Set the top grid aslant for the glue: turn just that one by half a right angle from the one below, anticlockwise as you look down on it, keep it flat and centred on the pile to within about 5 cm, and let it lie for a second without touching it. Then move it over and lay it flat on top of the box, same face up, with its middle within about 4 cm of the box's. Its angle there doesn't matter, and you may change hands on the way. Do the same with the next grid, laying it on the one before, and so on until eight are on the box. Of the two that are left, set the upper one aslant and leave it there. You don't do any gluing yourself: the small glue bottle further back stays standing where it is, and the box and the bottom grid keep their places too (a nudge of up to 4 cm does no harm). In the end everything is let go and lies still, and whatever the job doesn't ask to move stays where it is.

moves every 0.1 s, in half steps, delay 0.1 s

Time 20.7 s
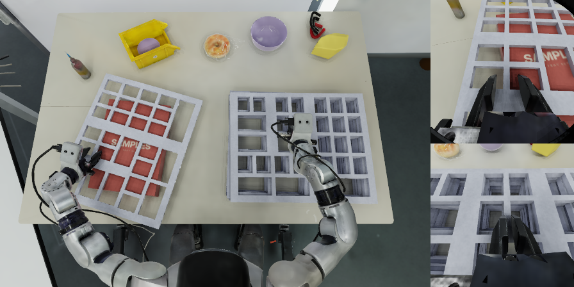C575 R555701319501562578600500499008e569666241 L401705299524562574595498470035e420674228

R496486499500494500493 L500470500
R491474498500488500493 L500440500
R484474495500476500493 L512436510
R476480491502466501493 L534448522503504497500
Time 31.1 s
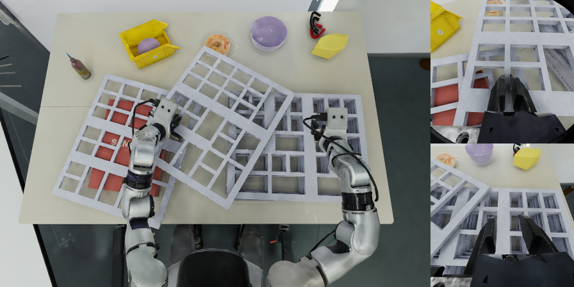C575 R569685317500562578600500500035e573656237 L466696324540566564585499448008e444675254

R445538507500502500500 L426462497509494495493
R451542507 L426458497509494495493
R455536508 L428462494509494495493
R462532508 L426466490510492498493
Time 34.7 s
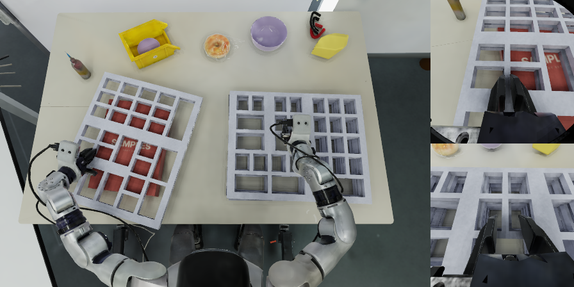C575 R555703319501562579600500499035e569667241 L401702299525563574596497471008e419673228

L499492502
L499496502
L499496502
hold
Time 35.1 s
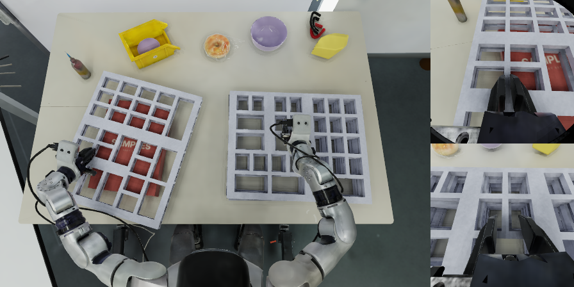C575 R555703319501562579600500499035e569667241 L400701299524562575596498471008e419673228

hold
R496500505500502500485 L500508500
R492500509500504500485 L500516500
R495500509498504499484 L502514501
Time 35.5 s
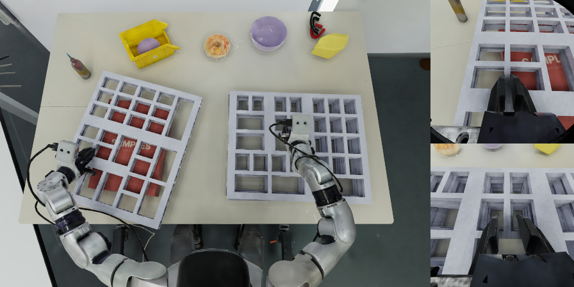C575 R554703319500562579600500499025e569667241 L400701299524562575596498471008e419673228

R503498505498504499492 L501514498
R506498502 L501510498
L504510498
L504508498
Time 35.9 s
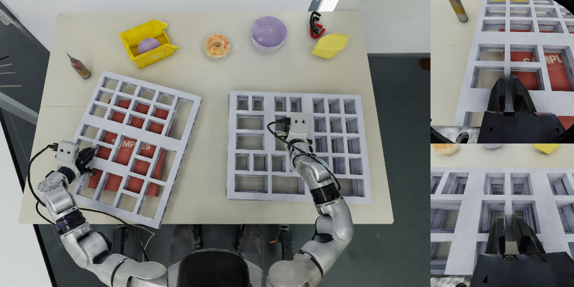C575 R554703320502562578600499498014e568668242 L400702300524561575596499471008e419674228

R503498503 L504508498
R502498501502502501487 L503506500498502499528
R502498501502500501487 L503504500497502500528
R500498500502500501493 L501504498497500500521
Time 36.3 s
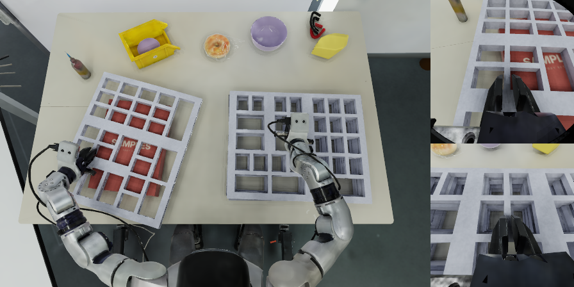C575 R554703320503562578600499497008e568668242 L400703300524561575596498471023e419674228

R500498500500500500493
R500498500500500500493
hold
hold
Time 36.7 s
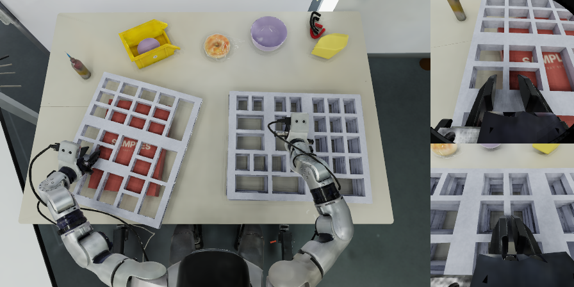C575 R554703320502562578600500497008e568667242 L401703300524562575596498471035e419673229

R497486500500494500493 L500470500
R494472498500490500493 L500440500
R485474493500476500493 L517438511501502498500
R478478492503464500493 L531450522503504500500
R478488490503458500493 L553470533501508498500
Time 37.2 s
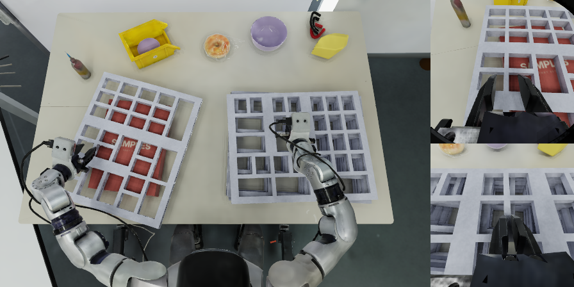C575 R553700319495563577600501506008e569665241 L401695300523563574596499471035e418671229

R476492488504456498493 L562476537501508498500
R477494487503456500493 L570488541500508497500
R478494485503456500493 L573496540498508499500
R484498482501456498493 L575500540498508499500
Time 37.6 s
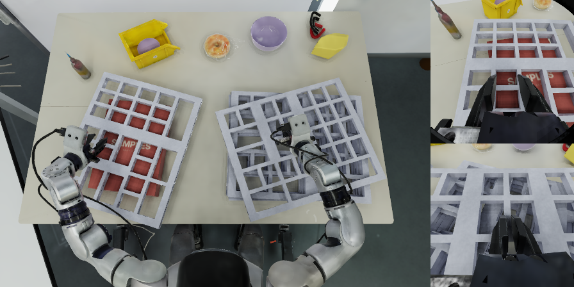C575 R548700316473563573595502533008e571662239 L412691307527562574594499466035e420670234

R488494483504458498493 L575502537500508500500
R490492484504458498493 L575502537500508500500
R488494483504458498493 L574498536500510500500
R494502485504464498493 L578498534499510502500
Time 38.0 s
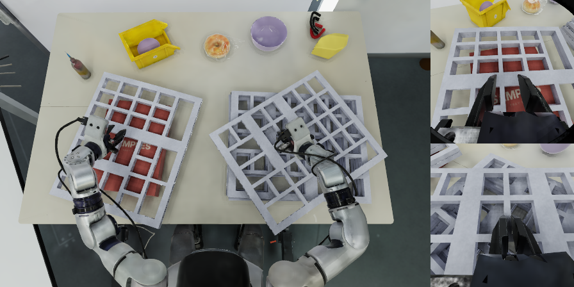C575 R544700311454562563582503557008e572661238 L425691314532562572592497461035e424672240

R498508486504470498493 L575500532500508503500
R504514495504484498493 L577500529500508503500
R501522498501494498493 L577498529502508501500
R503516503 L580496526500510500500
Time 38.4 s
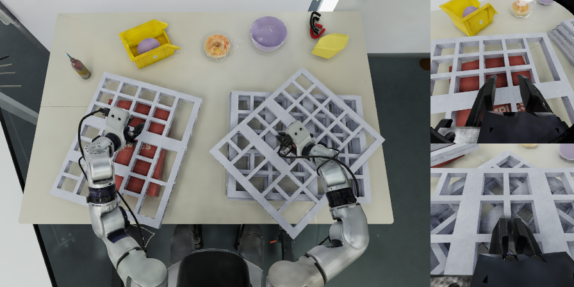C575 R544701309445562556572502569008e572661238 L439692319536562570590497456035e430673246

R503506503 L581496524502510501500
R502502501500500500528 L582496522500510503500
R502502501500500500528 L581496521500508503500
R502472501500500500520 L583494518500510503500
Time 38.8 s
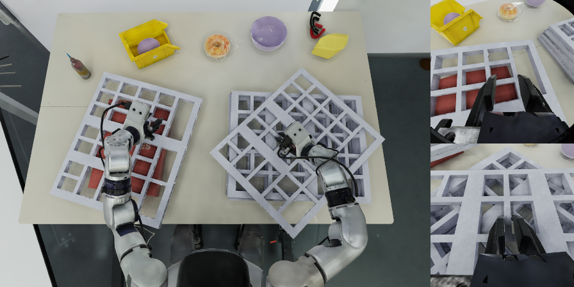C575 R544702309445562556572501569023e572661238 L453692323540562567587497451035e436674251

R503442503 L580496516500508503500
R517444504500510500500 L584496511502508501500
R523466503502516501500 L582496510502508501500
R535482505502522501500 L582492507503508503500
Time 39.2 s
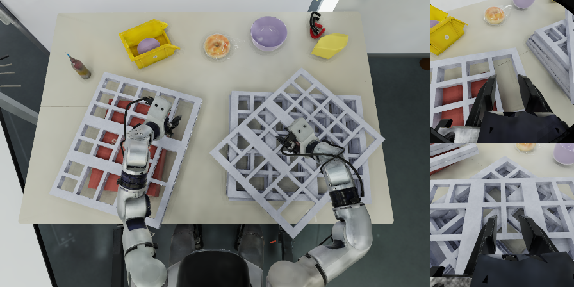C575 R546696310447563558574501567035e573658238 L467692325543563565584497446035e444674255

R539482506502524501500 L587490506503510503500
R541484507502526501500 L588494502502510501500
R541484507502526501500 L587494501502510501500
R541486507502526501500 L588494496503512503500
